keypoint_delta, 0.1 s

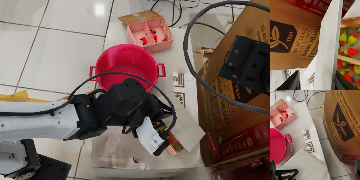R 249 343 212, 15 77 63, 95 6 -31, 98. L 141 585 192, 86 49 13, -39 80 -45, 40. Camera 1049, 9 91 41, 100 -10 0

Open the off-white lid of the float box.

R500500500500500500500500500 L501494502504493503499500499
